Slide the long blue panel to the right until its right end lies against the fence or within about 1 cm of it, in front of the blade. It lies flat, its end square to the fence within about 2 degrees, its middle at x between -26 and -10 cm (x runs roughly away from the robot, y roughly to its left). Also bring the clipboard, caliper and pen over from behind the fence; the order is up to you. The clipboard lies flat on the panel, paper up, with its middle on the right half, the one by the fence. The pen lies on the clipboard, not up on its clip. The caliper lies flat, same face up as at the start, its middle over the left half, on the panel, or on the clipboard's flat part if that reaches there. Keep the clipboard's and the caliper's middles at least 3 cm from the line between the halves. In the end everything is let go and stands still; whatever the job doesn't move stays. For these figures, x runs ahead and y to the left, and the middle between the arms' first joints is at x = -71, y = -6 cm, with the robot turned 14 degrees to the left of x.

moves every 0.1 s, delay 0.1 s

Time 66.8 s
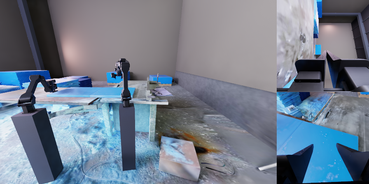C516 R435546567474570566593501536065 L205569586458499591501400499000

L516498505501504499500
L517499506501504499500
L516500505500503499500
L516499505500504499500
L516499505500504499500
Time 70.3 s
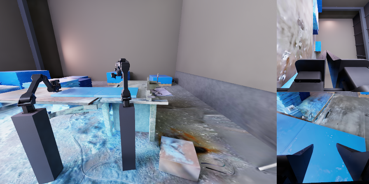C516 R435546567474570566593501536065 L218569589465499594501400499000

L517500504500504499500
L518499505501504499500
L517500504500504499500
L517498504500504500500
L517499504500504499500
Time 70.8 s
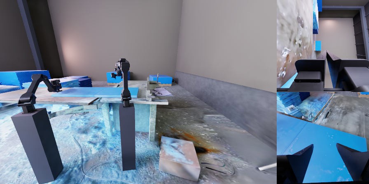C516 R435546567474570566593501536065 L220569589466500594501400500000

L517499505501504499500
L516500505501504499500
L517498505501504499500
L517498506500504499500
L517500506500504499500
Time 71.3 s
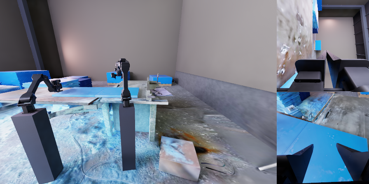C516 R435546567474570566593501536065 L222569590467499594501400499000

L517499506500504499500
L517498505501504499500
L517498505501504500500
L517499505500504499500
L517499505500504499500
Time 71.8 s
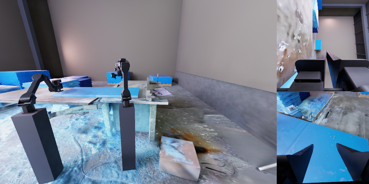C516 R435546567474570566593501536065 L223569590468499595501400500000

L516499505501504499500
L515500505501504499500
L514499505500504499500
L513499504500503499500
L513499503501503499500
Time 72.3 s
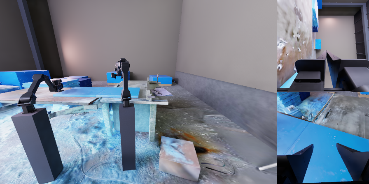C516 R435546567474570566593501536065 L225569591469500595501400500000

L513499503501503499500
L512500503500503499500
L512500503500503499500
L513500503500503499500
L513501503500503499500
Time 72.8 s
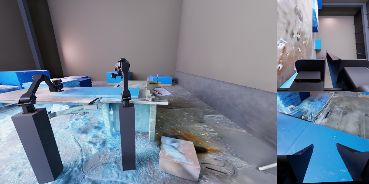C516 R435546567474570566593501536065 L224569591469499595500400499000

L513500504500504499500
L513500504500504499500
L512500503500503499500
L513499503501503499500
L513499504501503500500
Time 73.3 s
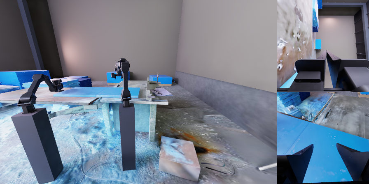C516 R435546567474570566593501536065 L225569591469499595500400500000

L512500503500503499500
L512499503500503499500
L513499503500503499500
L514499504500504499500
L513500503500503499500
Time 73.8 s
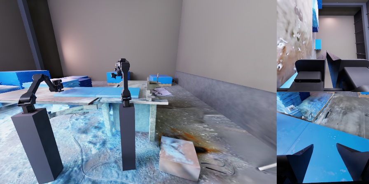C516 R435546567474570566593501536065 L225569591469500595500400500000

L512499503501503499500
L512498504501503500500
L513498504501504499500
L514500503500503499500
L514499503500503499500
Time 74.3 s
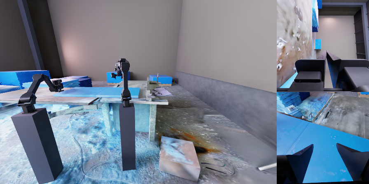C516 R435546567474570566593501536065 L225569591469499595500400499000

L515499504500504499500
L517499504501504499500
L516499504501504499500
L517499505501504499500
L518499505500504499500
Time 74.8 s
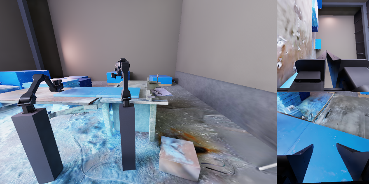C516 R435546567474570566593501536065 L226569591470499595501400499000

L517498505500504500500
L517499504500504499500
L517500504500504499500
L517498504501504499500
L517498505501504499500
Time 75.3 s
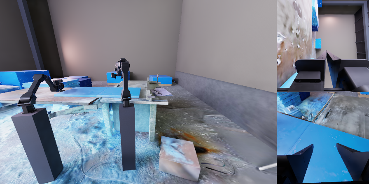C516 R435546567474570566593501536065 L228569592471500596501400500000

L517499504501504499500
L517499504500504499500
L516500504500504499500
L517498505501504499500
L517500505500504499500
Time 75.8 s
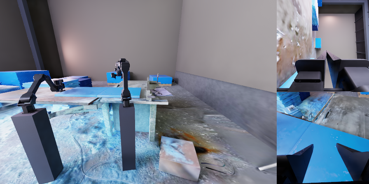C516 R435546567474570566593501536065 L230569593472499596501400500000

L517499504500504499500
L517499504501504499500
L518499504501504500500
L517500504500504500500
L517500504500504499500
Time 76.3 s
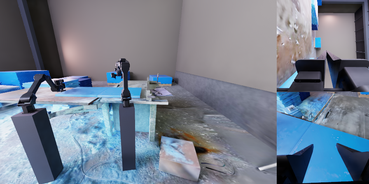C516 R435546567474570566593501536065 L231568593473499596501400499000

L517499504500504499500
L517499504500504499500
L518499504500504499500
L517499504500504499500
L517499504501504499500
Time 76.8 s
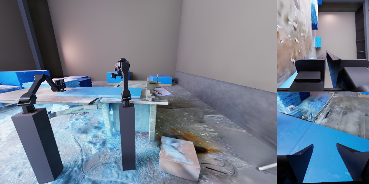C516 R435546567474570566593501536065 L233568594474499596501400500000

L517499504501504499500
L517500504500504499500
L517501504500504499500
L516501504500504499500
L517500504500504499500
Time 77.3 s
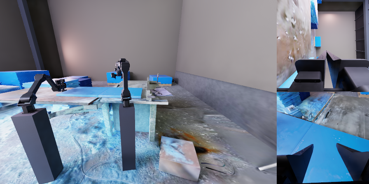C516 R435546567474570566593501536065 L235568594475499597501400499000

L517502504500504499500
L517501503500504499500
L518500504500504499500
L517501503500504499500
L517500503500504499500
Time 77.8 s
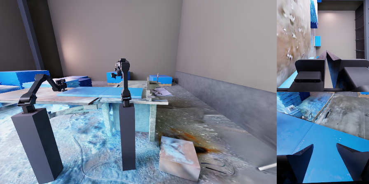C516 R435546567474570566593501536065 L237568595476499597501400499000

L517501504500504499500
L517501504500504499500
L517502503500504499500
L517501503500504499500
L517502503499504499500
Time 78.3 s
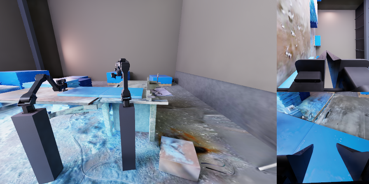C516 R435546567474570566593501536065 L238568595477498597501400498000

L517502503499504499500
L517502503500504499500
L517501503500504499500
L517501503500504499500
L515502503500504499500
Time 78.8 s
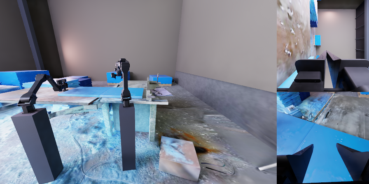C516 R435546567474570566593501536065 L240568596478499598501400499000

L514502503500503499500
L513502502500503499500
L513501502500503499500
L514502502499503499500
L514501502500503499500
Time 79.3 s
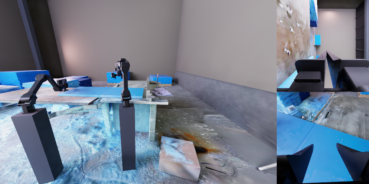C516 R435546567474570566593501536065 L240568596478499598501400499000

L513502502500503499500
L513503502499504499500
L513502502500504499500
L513501502500503499500
L512502502
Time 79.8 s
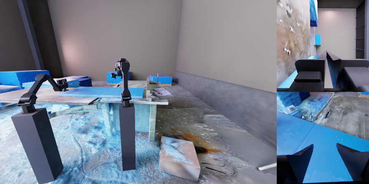C516 R435546567474570566593501536065 L240568596479498598501400498000

L512502502
L513501502500503499500
L513501502500503499500
L513501502500503499500
L513502502500503499500
L513501502500503499500
L513502502499504499500
L514502502499504499500
L514502502500503499500
L515502501500503499500
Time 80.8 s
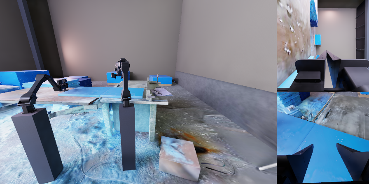C516 R435546567474570566593501536065 L241568596479499598500400499000

L516502501500504499500
L516502501500504499500
L517502501500504499500
L518501501500504500500
L517502501499504499500
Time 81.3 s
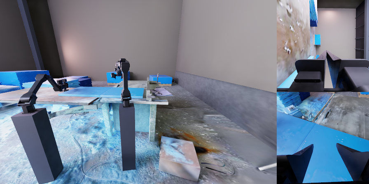C516 R435546567474570566593501536065 L241568596479498598501400498000

L518502501499504499500
L517502501500504499500
L518502501500504499500
L516501501500503499500
L517502501499504499500
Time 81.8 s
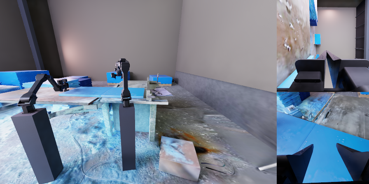C516 R435546567474570566593501536065 L243568595480498598501400498000

L517503501499504499500
L516502501500504499500
L517502501500504499500
L517503501499504499500
L518502501500504499500
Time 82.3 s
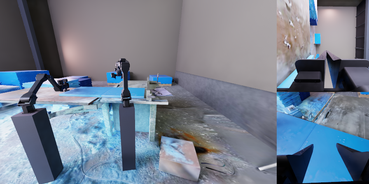C516 R435546567474570566593501536065 L245568595481498598501400499000

L518502501500504499500
L517502501499504499500
L518502501499504499500
L517501500500504499500
L518503500500504499500
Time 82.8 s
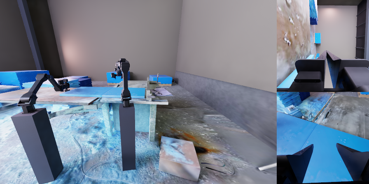C516 R435546567474570566593501536065 L247568595482499598501400499000

L518501501500504499500
L517501501500504499500
L517501501500504499500
L517502501499504499500
L518502501499504499500
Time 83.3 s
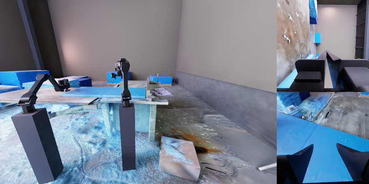C516 R435546567474570566593501536065 L249568595483498599501400498000

L518502501500504499500
L517501501500504499500
L517500501500504499500
L516501501500504499500
L517500501500504499500
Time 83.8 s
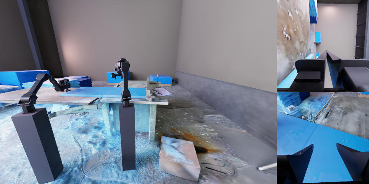C516 R435546567474570566593501536065 L251568595484499599501400499000

L517501502500504499500
L517501501500504499500
L517501501500504499500
L516502501499504499500
L516502501499503499500
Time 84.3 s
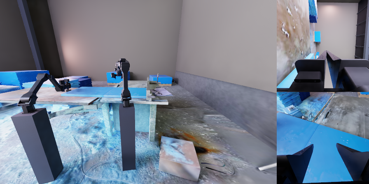C516 R435546567474570566593501536065 L252568595485498599501400499000

L515501501500503499500
L514501501500503499500
L513502501500503500500
L514501501500504499500
L513502501500504499500
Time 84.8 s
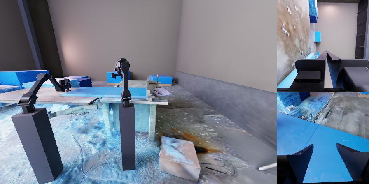C516 R435546567474570566593501536065 L253568595485498599501400499000

L514502501500503499500
L514501501500503499500
L514501501499503499500
L513502501499504499500
L513502501499504499500
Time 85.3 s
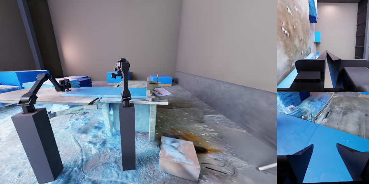C516 R435546567474570566593501536065 L253568595485499599501400499000

L514502501500503499500
L513501501500503499500
L513502501500503499500
L513501501500503499500
L513501501500504499500
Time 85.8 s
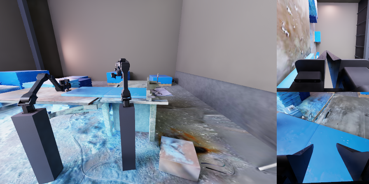C516 R435546567474570566593501536065 L253568595485498599501400498000

L507501501500503499500
L501501501
L498500501
L493500500500501500500
L493500500
L492495499
